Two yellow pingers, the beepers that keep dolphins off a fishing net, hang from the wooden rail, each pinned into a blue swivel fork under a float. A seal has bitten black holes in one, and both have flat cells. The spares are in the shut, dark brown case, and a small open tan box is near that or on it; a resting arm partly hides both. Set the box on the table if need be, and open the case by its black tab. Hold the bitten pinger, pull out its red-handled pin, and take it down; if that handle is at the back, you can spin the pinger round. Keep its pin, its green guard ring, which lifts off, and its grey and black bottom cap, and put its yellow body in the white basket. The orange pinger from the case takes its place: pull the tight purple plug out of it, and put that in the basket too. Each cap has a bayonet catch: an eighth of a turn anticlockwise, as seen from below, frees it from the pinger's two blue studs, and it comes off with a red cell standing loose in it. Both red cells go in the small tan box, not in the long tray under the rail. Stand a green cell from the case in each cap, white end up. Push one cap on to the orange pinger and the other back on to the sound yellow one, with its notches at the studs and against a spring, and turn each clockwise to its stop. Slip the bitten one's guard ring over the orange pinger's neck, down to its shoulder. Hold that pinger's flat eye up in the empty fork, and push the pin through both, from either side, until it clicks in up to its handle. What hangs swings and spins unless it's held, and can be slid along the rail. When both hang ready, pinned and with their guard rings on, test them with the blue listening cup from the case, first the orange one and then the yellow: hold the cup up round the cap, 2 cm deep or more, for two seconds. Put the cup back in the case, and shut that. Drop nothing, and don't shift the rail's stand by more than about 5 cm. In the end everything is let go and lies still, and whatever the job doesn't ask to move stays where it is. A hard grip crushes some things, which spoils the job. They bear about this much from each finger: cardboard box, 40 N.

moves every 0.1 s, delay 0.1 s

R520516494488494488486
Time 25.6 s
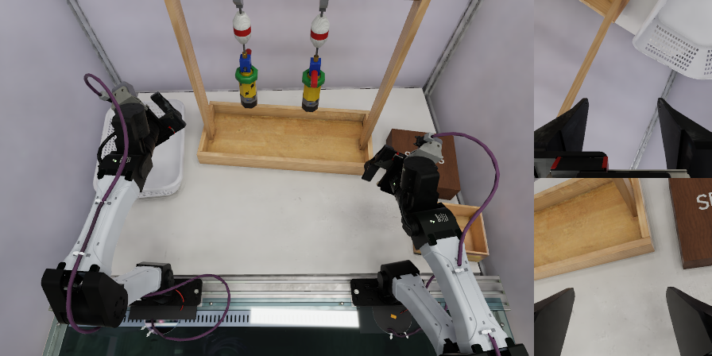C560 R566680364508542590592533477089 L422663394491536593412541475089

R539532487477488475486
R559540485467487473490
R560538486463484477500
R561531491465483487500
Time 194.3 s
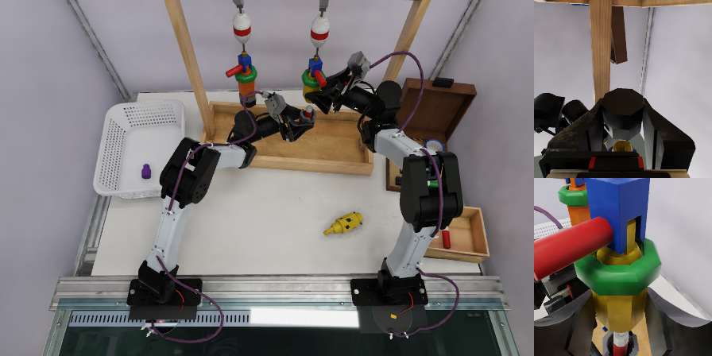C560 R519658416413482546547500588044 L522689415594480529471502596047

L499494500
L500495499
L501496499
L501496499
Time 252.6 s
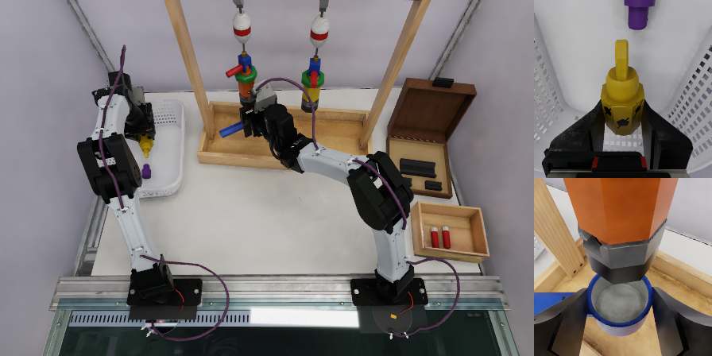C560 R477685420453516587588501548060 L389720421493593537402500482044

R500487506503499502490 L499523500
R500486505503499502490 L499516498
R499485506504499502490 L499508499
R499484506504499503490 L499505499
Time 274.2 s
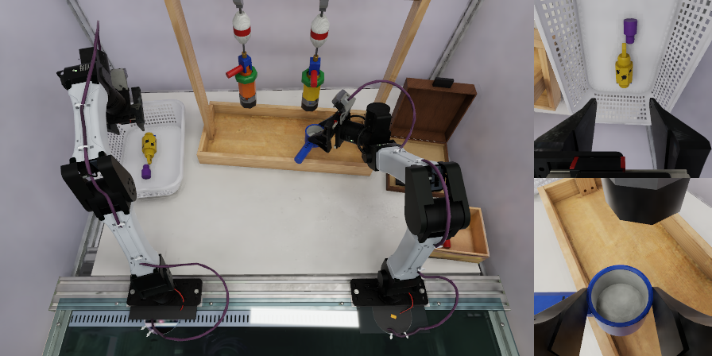C560 R526692402419520556557505582060 L392683403494592538401500484068

R517476448506518502490
R522483450504518502490
R537488462504519502490
R550492470503520502490
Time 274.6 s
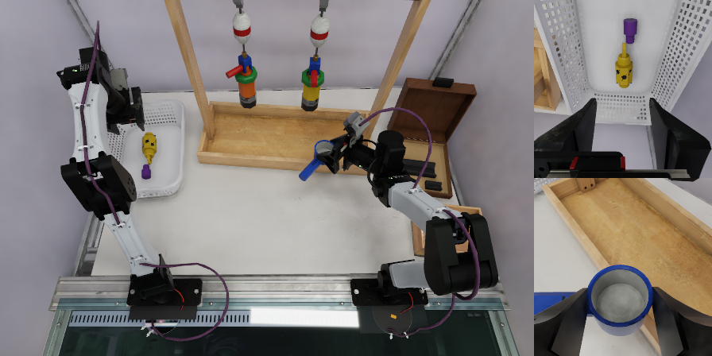C560 R531688384428516568569500573060 L392683403494592538401500484068

R567496480501524502490
R578499484499528502490
R582499486499530502490
R582499485499530502490
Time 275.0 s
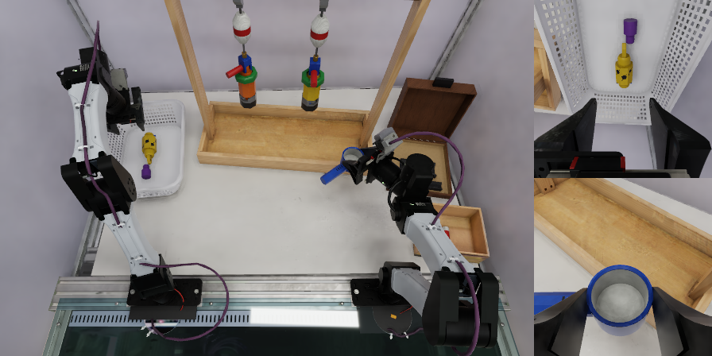C560 R555686379451512586586497550060 L392683403494592538401500484068

R582499490499530502490
R581500495498530503490
R579500505498528503490
R579499512498526503490
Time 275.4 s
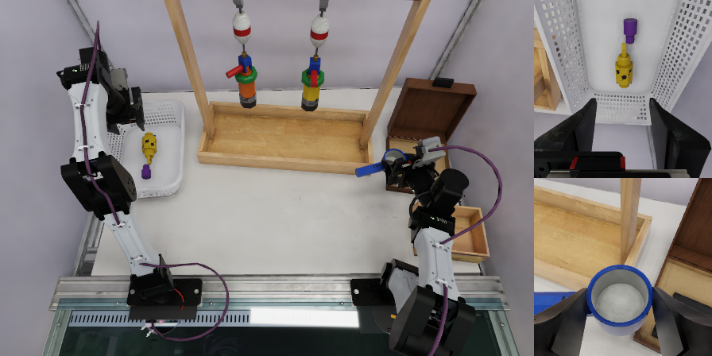C560 R582686376482511598598497518060 L392683403494592538401500484068

R580496525500524502490
R583486535504522500490
R580478541509520496490
R579474543512518494490
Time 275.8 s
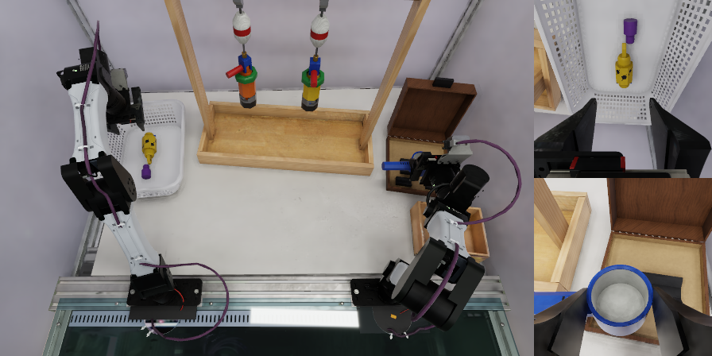C560 R606695383505521598600503494060 L392683403494592538401500484068

R565477543512514493490
R553483544512511493490
R537493543511507494490
R526500544511505495490
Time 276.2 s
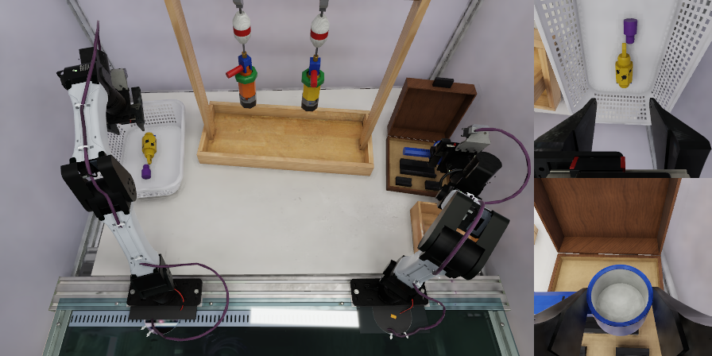C560 R623699394516519597599501483060 L392683403494592538401500484068

R517504541510503496490
R510503540510501496490
R507504532509500496490
R506506525507500497490
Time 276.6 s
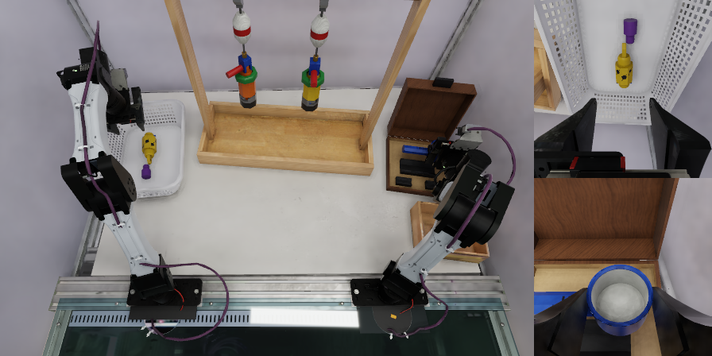C560 R626711403517519597598501482060 L392683403494592538401500484068

R504497518507500498490
R504486514507500498490
R504476513508500497490
R504476512507500497490
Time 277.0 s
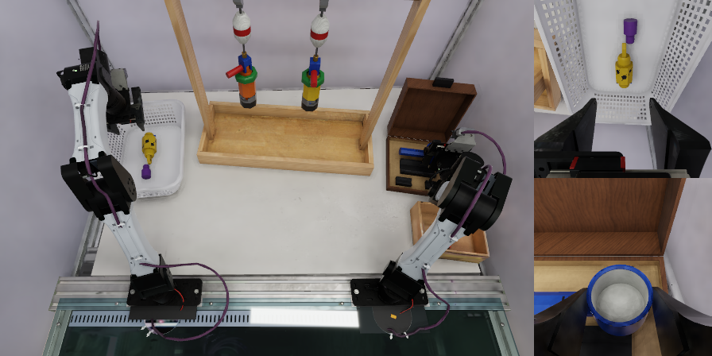C560 R626716404517520597598501482060 L392683403494592538401500484068

R503477512507500498490
R503477512507500498490
R503480510506500498490
R501486506504500499490
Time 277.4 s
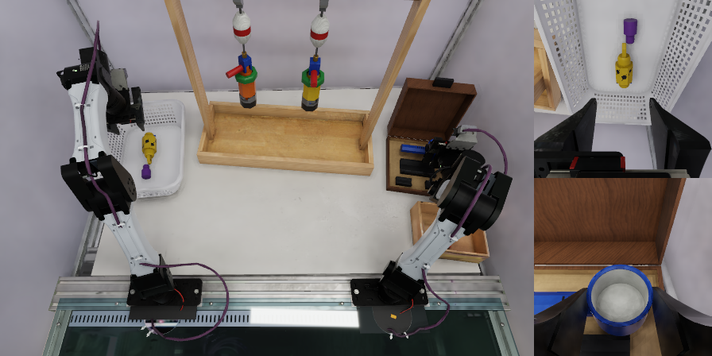C560 R627712407517515597598500483060 L392683403494592538401500484068

R501493502
R500497500
R500497500
R500497500
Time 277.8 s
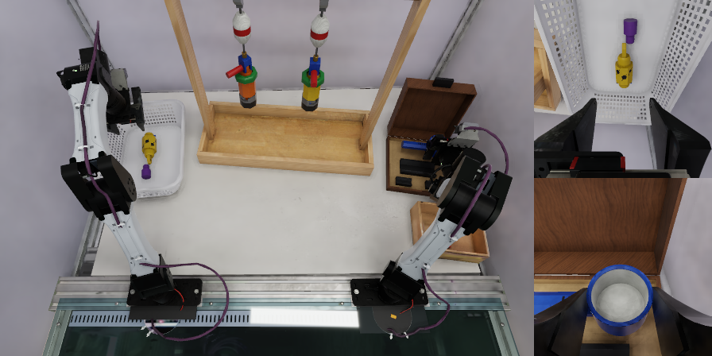C560 R627711407517514597598501482060 L392683403494592538401500484068

R500498500
R500498500
R500498500
R500498500
R500498500
R500498500
R500498500
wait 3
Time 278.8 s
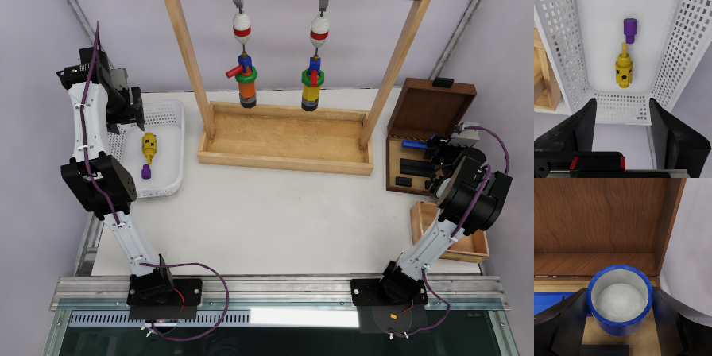C560 R627710407517513598598500482060 L392683403494592538401500484068

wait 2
R501506501501500499490
R502511503503501498490
R502518503
R501528502501501499490
R500535499498500501490
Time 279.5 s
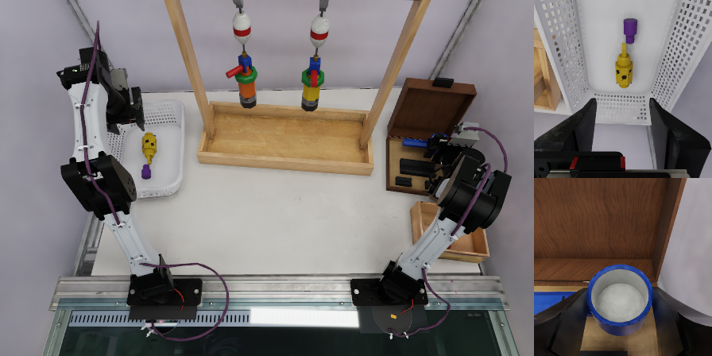C560 R627712409518510598598499482060 L392683403494592538401500484068

R499533498497500502490
R499525497497500502490
R499518497
R499515497
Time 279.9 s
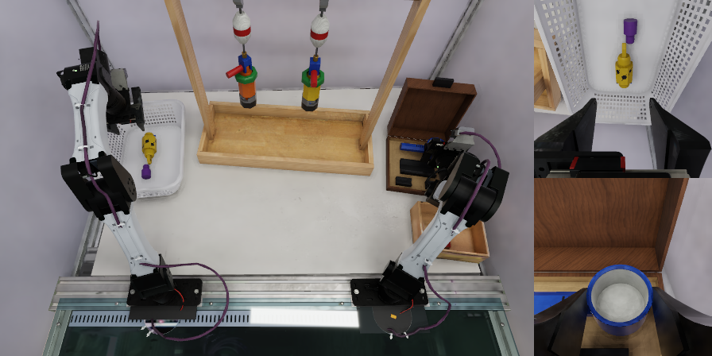C560 R627716409518512598598500482060 L392683403494592538401500484068

R499514497
R499514497
R499514497
R499514497
R499512497
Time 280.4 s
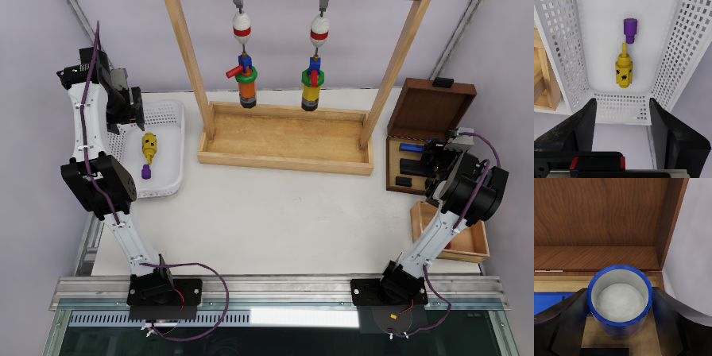C560 R627718409518512598598500482060 L392683403494592538401500484068

R499507498
R500503498
R500502498
R499502498
